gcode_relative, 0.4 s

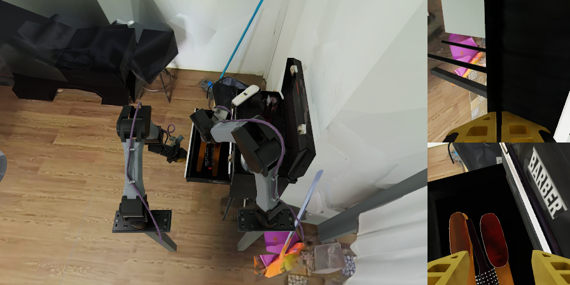R 393 -61 45, 67 -25 -70, -37 -93 -1, 47. L 329 91 -120, -8 -85 -52, -1 -52 85, 0. Camera -193 -21 908, 51 -2 -86, -1 -100 1

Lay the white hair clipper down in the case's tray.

T1 G91 G1 X27.7 Y-21.1 Z28.1 A2.2 B1.8 C-5.8 S55.9
T2 G91 G1 X-2.6 Y-32.5 Z0.0 A0.3 B0.1 C0.2 S0.0
